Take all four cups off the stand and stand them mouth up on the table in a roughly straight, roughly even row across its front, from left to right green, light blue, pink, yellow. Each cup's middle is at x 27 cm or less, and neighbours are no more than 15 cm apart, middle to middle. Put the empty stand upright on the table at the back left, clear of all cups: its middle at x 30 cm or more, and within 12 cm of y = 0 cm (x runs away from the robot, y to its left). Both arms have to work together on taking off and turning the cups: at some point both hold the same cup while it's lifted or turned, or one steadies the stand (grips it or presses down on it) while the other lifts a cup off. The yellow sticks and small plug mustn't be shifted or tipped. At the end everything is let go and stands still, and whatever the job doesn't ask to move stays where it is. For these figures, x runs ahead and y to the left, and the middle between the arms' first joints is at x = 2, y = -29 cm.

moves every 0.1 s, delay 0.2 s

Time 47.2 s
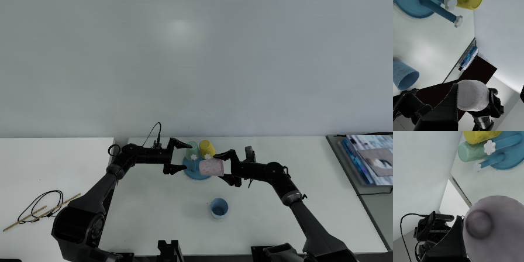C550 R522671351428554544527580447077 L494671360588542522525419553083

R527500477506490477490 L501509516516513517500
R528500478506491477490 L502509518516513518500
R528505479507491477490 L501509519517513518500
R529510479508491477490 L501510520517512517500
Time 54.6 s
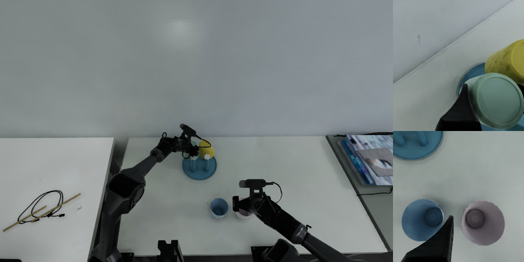C550 R552702328496587548600503503095 L497707401539578549576503436061

R490483503497506516500 L498463496
R489484506498506516500 L498452499
R491486506499504513500 L499456500
R490485508499504513500 L498456498498498497490
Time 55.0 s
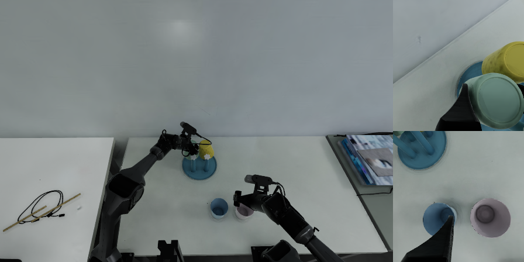C550 R550696328484588544597522491095 L497702400538580546576502435061

R489483510500505514500 L498456496496497496490
R490485509500504512500 L498464496496497496490
R489486510499504513500 L498465492492494493490
R488485512499505515500 L498466489487491489490
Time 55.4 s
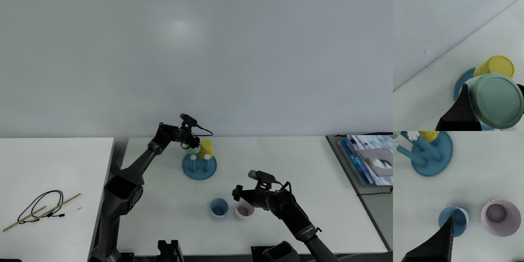C550 R548692330475587543592535483095 L498689399539580546576500435061

R487482513499506517500 L500470483484489485490
R486481513499507518500 L503476478482488483490
R487481513499507518500 L504486475481489483490
R487481512498507518500 L505488474481489483490
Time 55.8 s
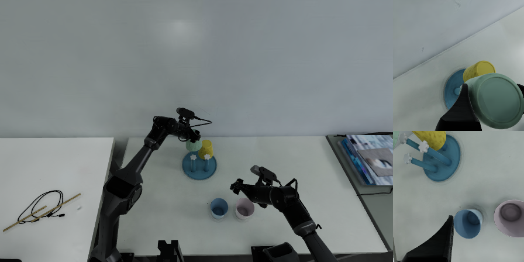C550 R545689333465583543584548475095 L498679396544580540581484443061

R487481512498506518500 L505491473481489483490
R487481512498506518500 L505493473481489483490
R487482511498506517500 L505493473481489483490
R487481511498506517500 L505492475481489483490
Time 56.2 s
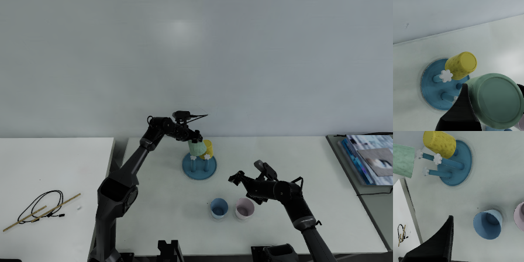C550 R542684337454577544571562466095 L500677388553579531582460459061

R487481511498507518500 L505491476481489482490
R487480511497507518500 L505490477482489482490
R488480512497507518500 L506490477482489483490
R488480512497508519500 L506490478482489483490
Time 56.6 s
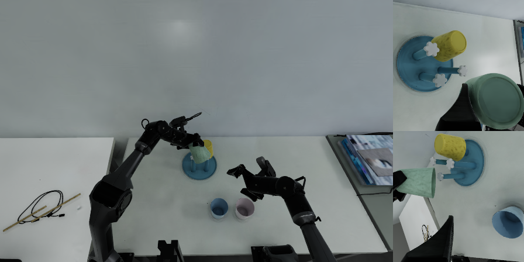C550 R538680341445570546555572458095 L502677378563575521578440480061

R488480512497508519500 L506490478482488483490
R488480512498508519500 L506490478483488482490
R489480513498508518500 L506489479483488482490
R491481513498508517500 L505489481484489484490
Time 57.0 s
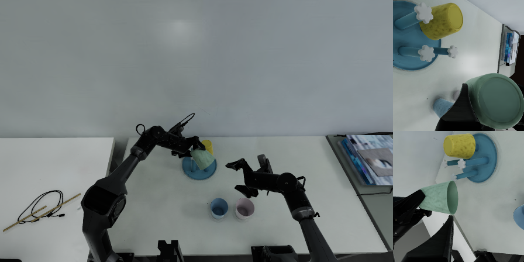C550 R535676344437561547537578449095 L504677370573567515568426503061

R493485510499506513500 L503490487488491487490
R495487509499506512500 L503490489489492488490
R495488508499506511500 L502491491490493489490
R495489508499506511500 L502491491490493489490
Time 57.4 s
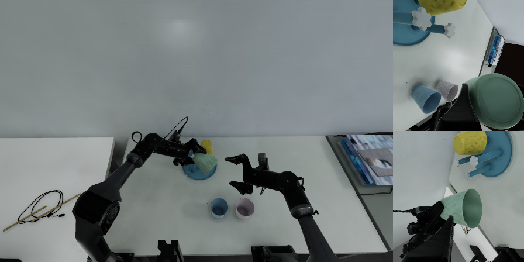C550 R532672348431552551520581445095 L506676363580558513555419522061

R496491506499505509500 L501492494492494491490
R495492506499505511500 L501492494491493490490
R495491506498505513500 L502491494489492488490
R495491505499505512500 L501491495489493488490
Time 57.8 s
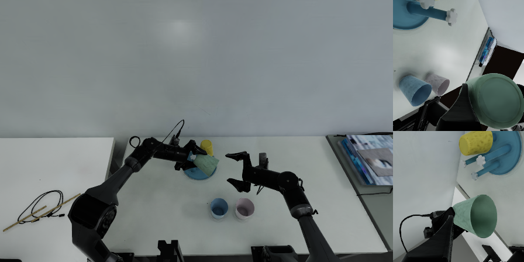C550 R531669350430547554509581442095 L507675360584552513546418534061

R496491504500504510500 L501491496487492487490
R497492503500504509500 L501491497485490485490
R497493502501502506500 L500491499484490484490
R498494501501501504500 L500491501484490484490
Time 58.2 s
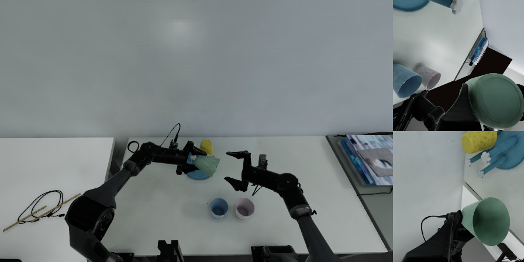C550 R530668351429541557497579439095 L508675358588545514535418545061

R498494501 L499491502489492488490
R498495500 L499491501493495492490
R498495500 L499492501497497495490
R499495500 L499492501498499496490
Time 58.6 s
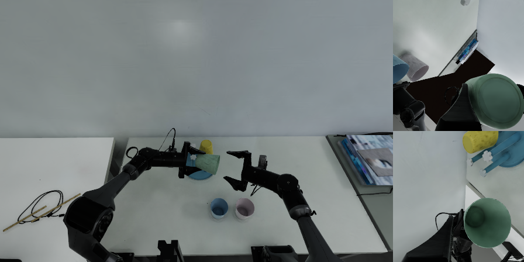C550 R530668352428538558492578439095 L509675358592535518517423562061

R499495500 L499493500499499497490
R498495500 L499493500
R498495499 L499493500
R498495500 L499493500
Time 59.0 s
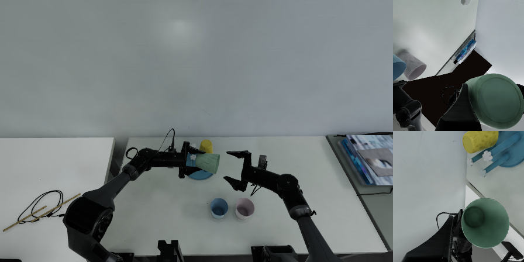C550 R530668352428538558492578439095 L509674358592534519515424563061

R498495500 L499493500
R498495499 L499493500
R498495500 L499493500
R498495500 L499493500
R498495500 L500494500
R498495500 L500496499
R498495500 L500498499
R498496500 L500498499
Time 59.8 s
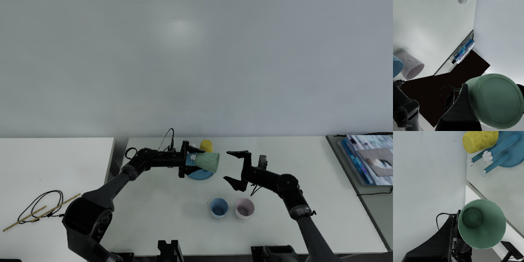C550 R530668352428538558492578439095 L508673358593532520513424564061

R499497500 L500498499
R500498499 L501498498
L501498498
L501498498
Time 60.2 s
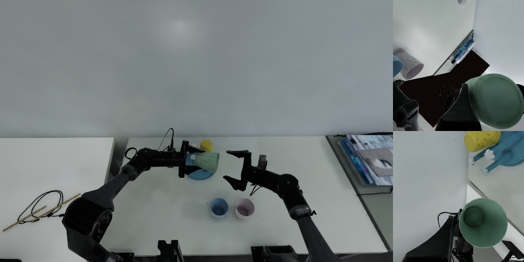C550 R530667352428537558491579439095 L508673358593532520513424564061

R499498499 L501499498
L501499498
L501498498
L501499498
L501499498
L501499498
L501499498
R496499501
R491499502
R482500505500499499500
R476501509
R474502512499500499500
R474504513
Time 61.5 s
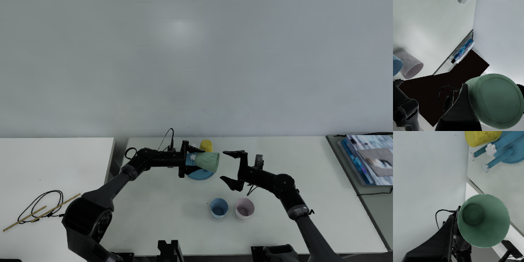C550 R527667351427537557493580440096 L508673358593532520513424564061

R480503511
R485503510
R492501508499502500494
R496501506499502500494
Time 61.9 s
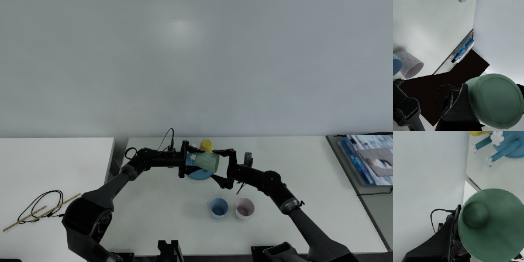C550 R517668354427538556496580440096 L508673358593532519513424564061

R499500505499501500466
R500501504499501500469
R500502503499501500483
R500502503499501500483
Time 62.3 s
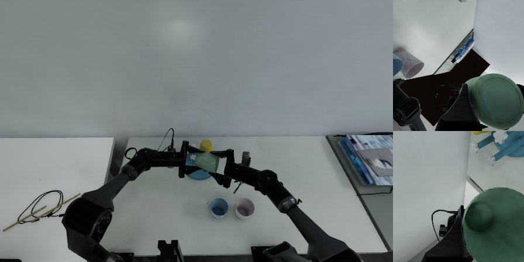C550 R515668355427538557495580440077 L508673358593532519513424564061

R500502503499501500483
R501502503
R501502503
R501502503
R500502503
R500502503 L500499501500500500524
R500502503 L500500501500500500524
R501502503 L500500501500500500519
R501501502
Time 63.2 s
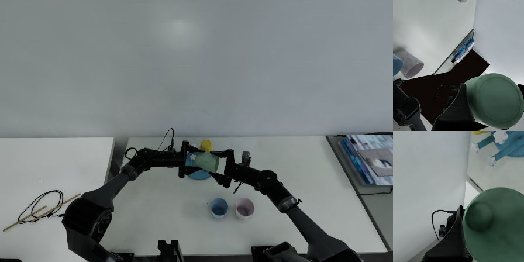C550 R515668355427538557495580440077 L508673358593532519513424564073

hold
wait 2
R502500501 L498500500
R505500500 L496501501
R514498497500499499490 L490502503
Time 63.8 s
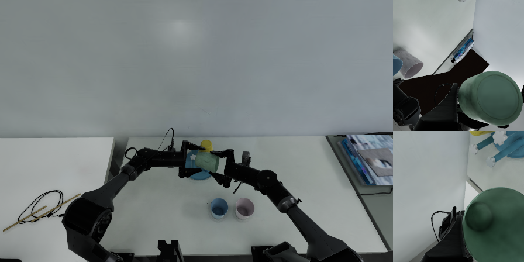C550 R515668355427539557494579439077 L508672358593532519513424564083

R521497493 L485503504501501501500
R518497488504493495490 L484504504506504505500
R512498485506489491490 L486505503511506509500
R502499484509485487490 L492506502516509512500
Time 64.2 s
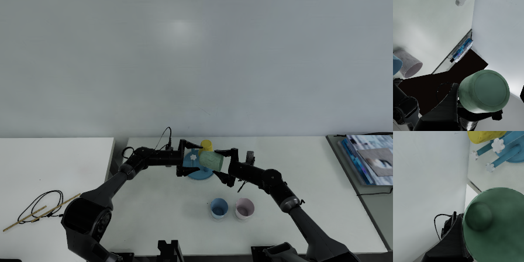C550 R520668356428539558494579439077 L505672359593531519512424564083

R495498484511483484490 L496506502518510514500
R489497484512482483490 L499506505519511515500
R486498483512481483490 L501508509519511516500
R485499482512481483490 L502509514519511516500
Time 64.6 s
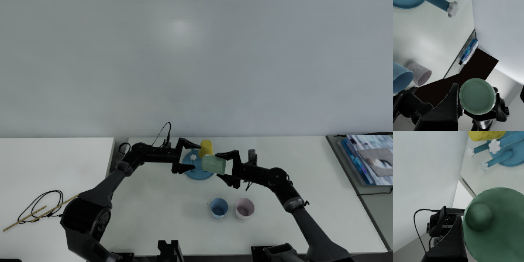C550 R521668352426544551513583446077 L502671360591538517526417549083

R485500483512481483490 L504509515519511516500
R485502484511482482490 L506509518519511516500
R485502484511482482490 L506509520519511516500
R486502485511482482490 L506509521519511516500
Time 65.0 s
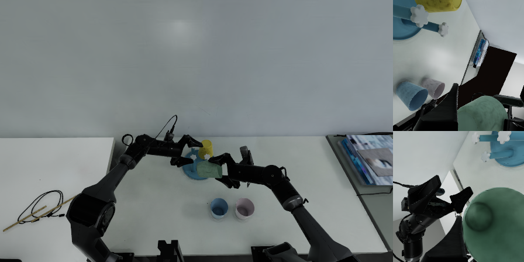C550 R517667347425550543534585460077 L503672365587547516542414529083

R487502485511483483490 L506509522519511516500
R487503485510483483490 L506509522519511516500
R487503486510483483490 L506509522519511516500
R487503486510483483490 L506511522519510516500
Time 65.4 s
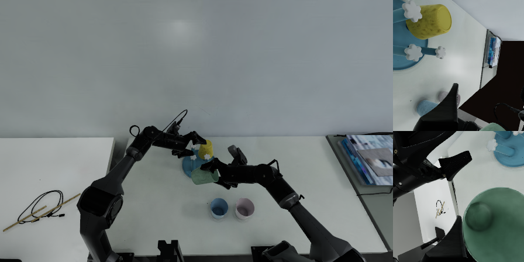C550 R510668341428560534559579483077 L505672373579559517559419502083

R488502486510483483490 L506513523520510515500
R488506487511484483490 L506518524520510515500
R489510487511484483490 L506521525520510515500
R489520488511484483490 L506524526521510515500
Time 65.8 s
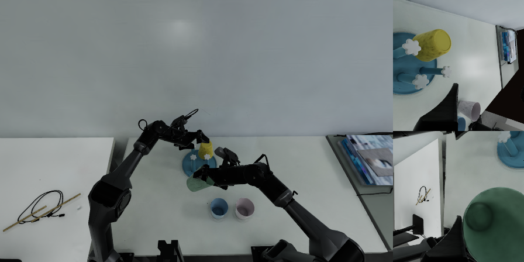C550 R505668336433569527573568505077 L506674380572567520570432479083

R489527488511484482490 L506525528521510515500
R489534489511484483490 L506524527521509514500
R489539491511485484490 L506523526520508514500
R492532495509489489490 L505517521516506510500
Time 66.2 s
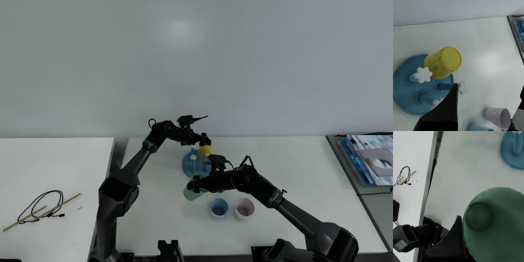C550 R501674331441577524580554524077 L508681386564572524575447460083

R493533496509489489490 L504516519516506510500
R492535496510487488490 L504517519518507511500
R494530497509489490490 L504514516516506509500
R495533497510488489490 L504515514516507510500
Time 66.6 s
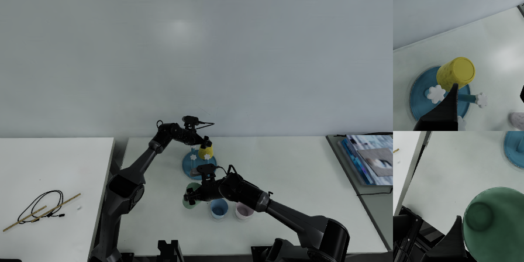C550 R498685327450583522583539540077 L509687392558576530576464445083

R495536498511486488490 L503516512517507511500
R497529500509489490490 L502515510514506509500
R498529500508489490490 L501513508511505508500
R499527501508489491490 L501510506509504506500
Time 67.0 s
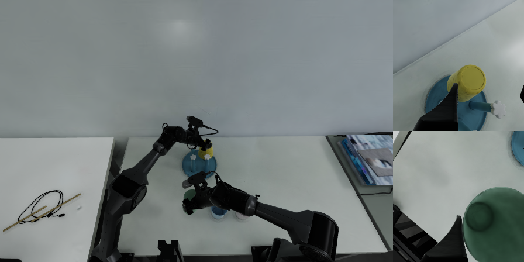C550 R496698325459588524580522556077 L510691396552576539573484433083

R500527501508489491490 L501509505508503505500
R500519501506492494490 L501508504506502504500
R500515501506492495490 L501505504505501502500
R500513502505493495490 L501503504504500501500
